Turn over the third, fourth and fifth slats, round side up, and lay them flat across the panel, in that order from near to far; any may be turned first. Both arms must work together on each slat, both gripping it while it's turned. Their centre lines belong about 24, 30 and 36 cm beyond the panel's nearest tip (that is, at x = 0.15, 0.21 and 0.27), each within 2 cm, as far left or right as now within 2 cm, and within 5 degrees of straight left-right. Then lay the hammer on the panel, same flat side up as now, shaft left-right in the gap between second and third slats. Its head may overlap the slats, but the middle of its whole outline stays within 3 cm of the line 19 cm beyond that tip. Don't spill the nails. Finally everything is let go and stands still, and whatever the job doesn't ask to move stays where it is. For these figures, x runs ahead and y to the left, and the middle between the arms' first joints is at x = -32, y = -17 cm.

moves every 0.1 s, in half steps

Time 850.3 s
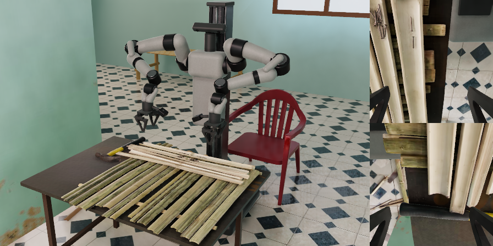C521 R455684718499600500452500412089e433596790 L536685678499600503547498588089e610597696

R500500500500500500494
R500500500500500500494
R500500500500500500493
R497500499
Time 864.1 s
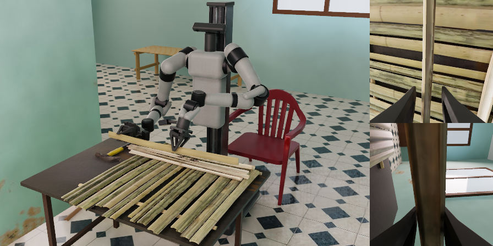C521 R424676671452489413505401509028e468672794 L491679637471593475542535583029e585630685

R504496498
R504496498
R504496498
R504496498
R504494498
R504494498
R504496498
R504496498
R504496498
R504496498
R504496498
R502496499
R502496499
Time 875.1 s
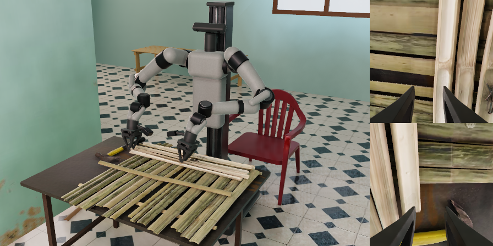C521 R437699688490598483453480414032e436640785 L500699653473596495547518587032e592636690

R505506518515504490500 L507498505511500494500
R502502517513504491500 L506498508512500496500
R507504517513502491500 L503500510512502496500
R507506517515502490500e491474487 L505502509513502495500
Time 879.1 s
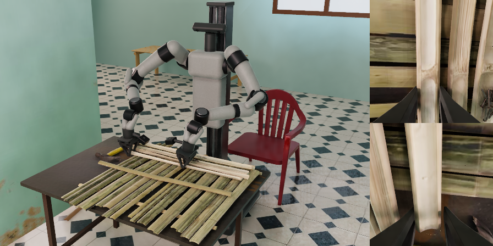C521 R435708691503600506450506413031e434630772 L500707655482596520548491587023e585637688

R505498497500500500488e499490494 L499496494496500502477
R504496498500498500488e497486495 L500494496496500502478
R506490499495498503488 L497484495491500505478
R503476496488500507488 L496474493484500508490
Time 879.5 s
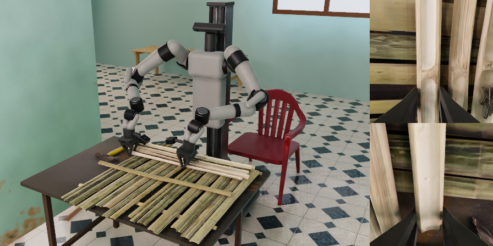C521 R436708690502600505451505413026e434628772 L501707655482597518548493588023e585637688

R500476491479500511504 L491470487475500513490
R494480485473500514500 L489474483472500515490
R497486486479500511500 L493484488475500513490
R494486485479500511500 L491484487476498515490
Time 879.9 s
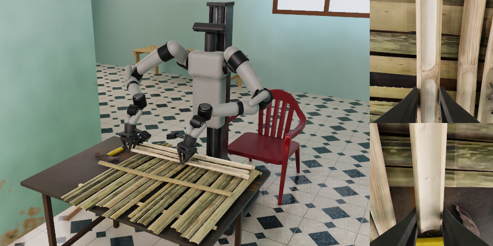C521 R435703688494599489451487413026e433626776 L500702652474597503548510587023e590636689

R489480479476500515500 L488480481473498517490
R487478480476500515500 L487478484474500516490
R485478481473500517500 L489476483473500517490
R486474478467500519500 L489474483467500519490
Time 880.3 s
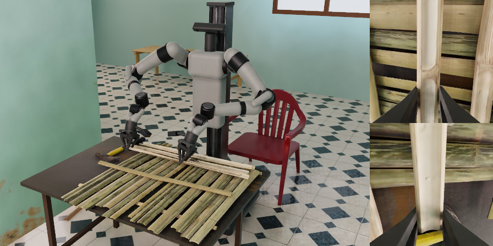C521 R433699684484594470454466418026e433627781 L498698648464592483545533583023e595637691

R490480485477498517500 L491480491476500515490
R491480487477500517500 L492482493475500513490
R487472480470500520500 L488474486466500518490
R491478487477498517500 L491476491474500516490
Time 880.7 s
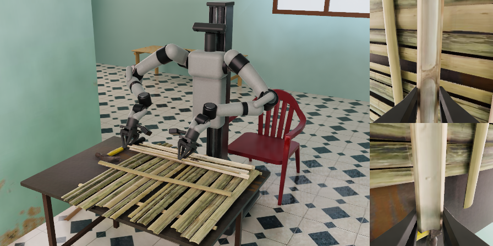C521 R432695681475585454458448426026e433629785 L496694645455583467540552576023e598639694

R493484490476498515500 L494482497476500515490e514498509
R487474484467498519500 L488472490467500519490e515500510
R490480489479500516500 L492478493475502513490
R493480490479500516500 L495480496477500512490
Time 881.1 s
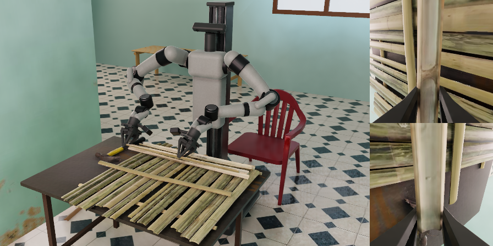C521 R431692679469576442463435434026e433631788 L496692643449574456535565567023e600639695

R490474485468500521500 L494472492466500518490
R490470485463500524500e507514512 L492470493461500520490
R491474491465500523500e506514511 L494478497464500521490
R493474490464498521500 L494474497464500521490
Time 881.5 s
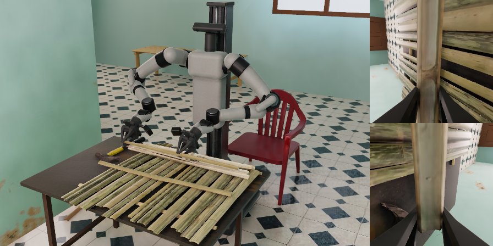C521 R429687676460556427472417451026e435634790 L494687641442555440526583550023e602643699

R492472489464498521500 L495472494461500520490e502516512
R494472489463498524500 L497476495463500520490
R495474491463500524500 L499476494461500520490
R497474490463500524500 L500478496461500520490
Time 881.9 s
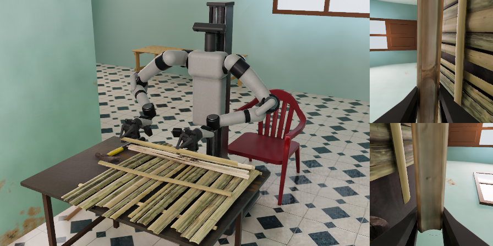C521 R428682675454526415487403477026e438641792 L493681640435526429512596524023e601647702

R497472490463500524500 L500478496461500520490
R498474492466498520500 L500478496465498519490
R499476494467498519500e542564512 L501478497466498518490e485550535
R501482497473500517500e546566514 L501482497472498515490e486550539
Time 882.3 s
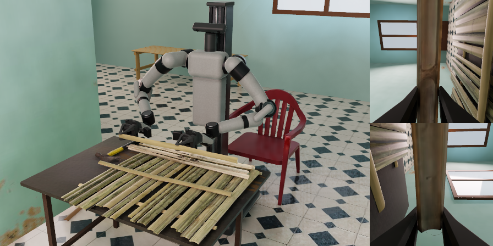C521 R426677673453503412498400498026e443649793 L492677639433503426501600503023e599654706

R505492502480502513500 L505496502479498511490
R505502502489500508500 L505504502488498507490
R504490498489498508500e531534507 L505490497488498507490e493530529
R504488498495500507500e530532509 L503486496491498505540e494530532
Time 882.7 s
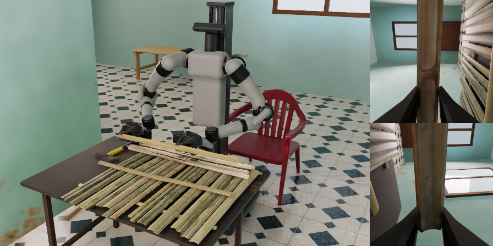C521 R427677673453490412503400509026e450658794 L492676639433491426495600492025e597660711

R504494498 L504496500498498501540
R504500500 L503502501516498492540
R504494498e527524508 L502494499528496485526e520492503
R504492498e535532511 L502490499534496482512e520486496
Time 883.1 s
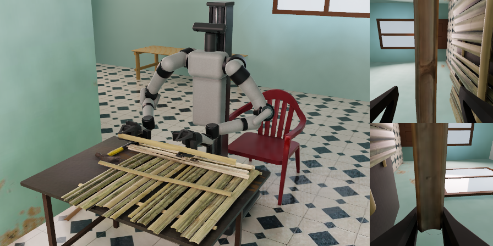C521 R425676674452490413505400509026e453661796 L492677639435506424503600506071e599660712

R509496500 L502494499534496482505
R512498498 L504500498535496481500
R508494498 L500492500534498482500
R507492496e537528506 L498488501533498481500
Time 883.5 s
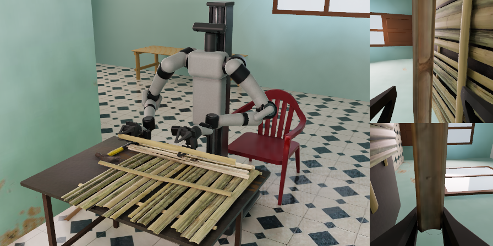C521 R426677674452491413504400508026e456664797 L493679639440535428516593532073e600656709

R507492496e544534506 L500492500533498481500
R507496501 L497490499531498481500
R512500498 L497490499531496481500e488454452
R507492496 L496490502534498482500e485450449
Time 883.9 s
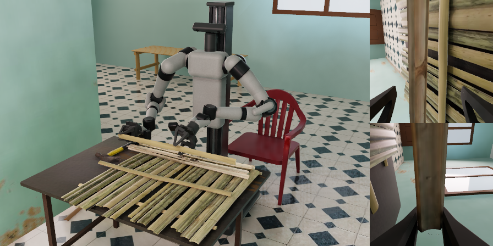C521 R426677674452491413504400509026e461667798 L493680640448561440528579555073e598650701

R505492497e530520500 L498486496531498481500
R505492497e537524501 L504488491530496480500
R503494501 L503494494532496479500
R508498498 L499494498533498481489
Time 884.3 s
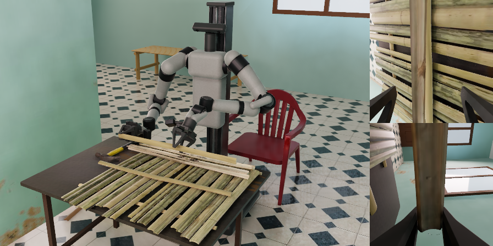C521 R426677674452490413504400509026e465670798 L494680640459580457537558572071e594642694

R506494499 L497494499533498481489
R505492497e524514499 L497494499528498481477e467460468
R505492497e530518498 L496492497521498484484e470464473
R504494500 L496492497513500491476
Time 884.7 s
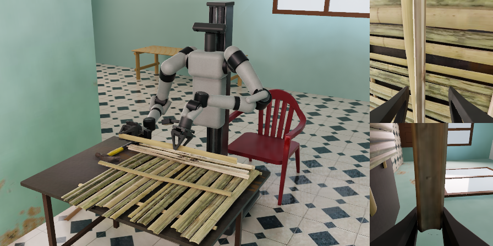C521 R427677673453490413504400509026e467671797 L493680640470591473543538582041e588636688

R504494500 L499494498509498495486
R504492498 L500498500505500497492
R502492499 L499496498
R502492499 L499496498
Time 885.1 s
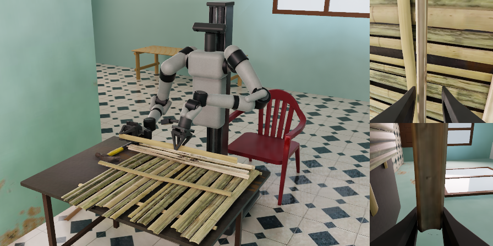C521 R427677674452490413503400509026e468672798 L493680641472593476543534583029e587635687

R502492499
R502492499
R502492499
R502496499e511506499
Re511506499
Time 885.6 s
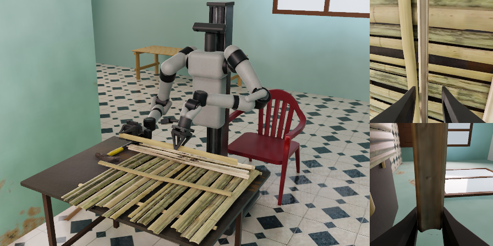C521 R427676673453490412505401509026e469672797 L493680640472593476543535583029e587635687

hold
hold
hold
hold
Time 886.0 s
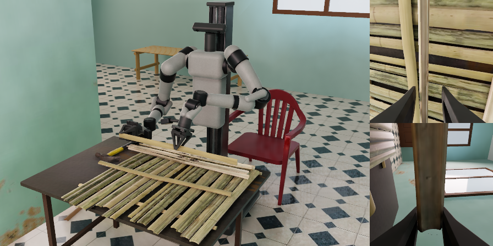C521 R427676673453490413505401509026e469673797 L493679640472593476543535583029e587635687

L500502500500500500471
L500506500500500500471
L500504500500498500484
Re517508498 L499502498500498500493
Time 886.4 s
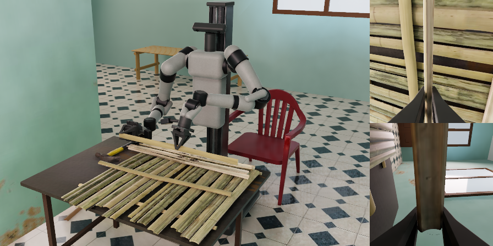C521 R427676673453490413506401509026e470673797 L493680640472593476543535583007e587635687

R502498499499500498535e521510498 L500502500500500500494
R502500499501500497535 L502504499500500500494
R502504499516500492524 L504504498
R499508503531500486505
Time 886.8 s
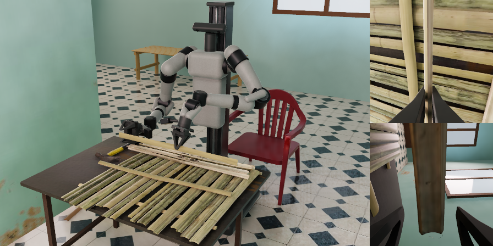C521 R427676673453494412502400505059e472674797 L493680640471593476543535584007e587635687

R498504505536500483500 L502502499
R497510506537500480500 L502500499
R500514504538500478500 L500498500
R499510503538500478500
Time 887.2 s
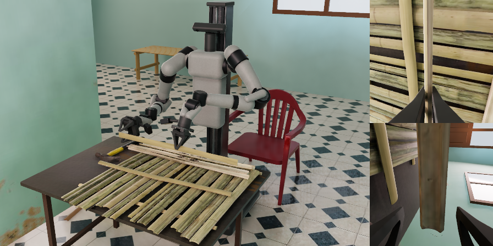C521 R428678674454527416488404475059e467671800 L493680640471593476543535584007e587635687

R501510502537500476500 L500496500
R500502500534500478500 L500496500499500498494
R503506501535500477500e448470482
R504508503537500476500e445464477 L500494500
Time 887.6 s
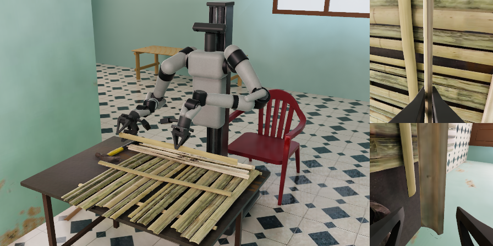C521 R426678675458554427475416453059e460667797 L493679641472593476543534583007e587634687

R506504499536498479500 L502496499
R509506500535498477500 L502496499499500498494
R509508500537498476500 L502496499
R505510502539498475500 L502496499
